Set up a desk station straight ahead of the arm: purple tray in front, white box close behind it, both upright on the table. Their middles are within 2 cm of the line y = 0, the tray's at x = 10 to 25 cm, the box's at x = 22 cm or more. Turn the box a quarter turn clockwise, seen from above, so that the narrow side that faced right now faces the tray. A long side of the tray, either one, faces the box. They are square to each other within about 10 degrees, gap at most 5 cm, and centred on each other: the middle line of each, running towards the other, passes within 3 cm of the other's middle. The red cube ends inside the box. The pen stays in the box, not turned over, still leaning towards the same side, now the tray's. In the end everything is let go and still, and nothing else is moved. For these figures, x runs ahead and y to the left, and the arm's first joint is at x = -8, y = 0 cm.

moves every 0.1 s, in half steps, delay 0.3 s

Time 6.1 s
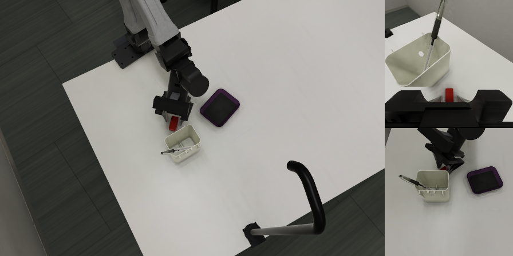C573 R489758332483572432402497521042

R500498500500500498468
R500498500500500500482
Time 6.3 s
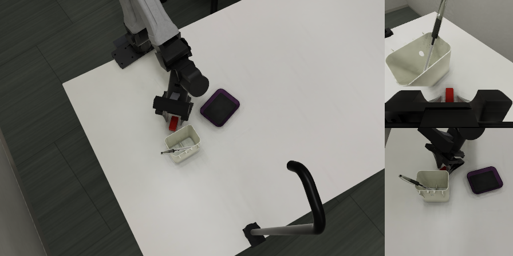C573 R489758332483572432402498521042

R500498500498500500493
R500498500498500500493
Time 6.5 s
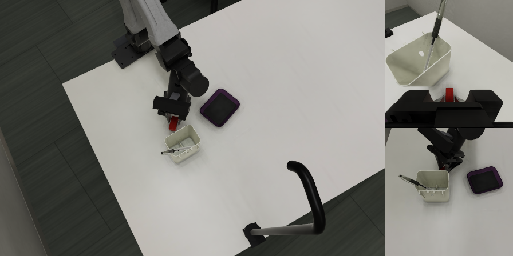C573 R489758332484572432402498521017

R500498500500500500493
R510432487491498493490
